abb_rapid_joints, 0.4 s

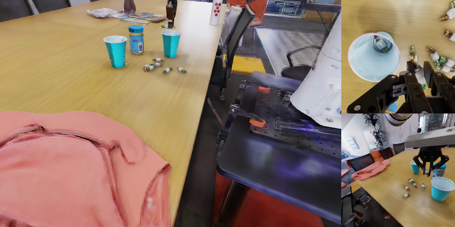R joints -13 28 -12 -110 9 138 -47, 574 -261 170, 2 -1 -100, -27 96 -1, 20. Camera 189 584 378, 31 -74 -60, -90 -43 5
MoveAbsJ [-12.9,27.6,-12.5,-110.0,8.9,137.9,-46.9], vmax, fine, tool0;
g_MoveTo 20.0;

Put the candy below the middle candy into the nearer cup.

MoveAbsJ [-17.4,34.1,-11.8,-100.4,8.9,133.5,-55.3], vmax, fine, tool0;
g_MoveTo 0.0;
